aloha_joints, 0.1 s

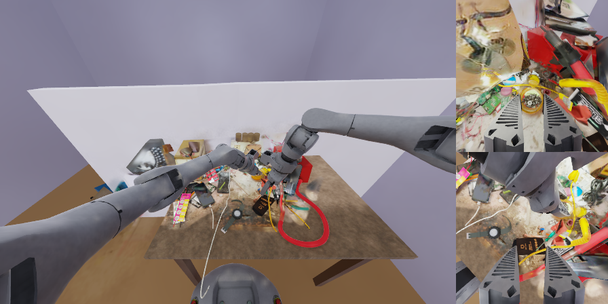R joints 34 -59 -91 -110 114 -71 -29, 481 -171 120, 15 14 -98, 67 -75 -1, 72. L joints -4 10 66 -67 -58 46 9, 671 -162 63, 49 -47 -73, -69 -72 0, 59. Base. Camera 54 26 663, 82 0 -58, -1 -100 -2
[-0.066, 0.169, 1.155, -1.178, -1.004, 0.807, 0.159, 0.49, 0.598, -1.025, -1.590, -1.914, 1.996, -1.237, -0.515, 0.60, 0.000, 0.000, 0.000]

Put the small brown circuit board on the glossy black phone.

[-0.059, 0.191, 1.139, -1.236, -1.026, 0.832, 0.189, 0.50, 0.598, -1.025, -1.590, -1.914, 1.996, -1.237, -0.515, 0.62, 0.000, 0.000, 0.000]
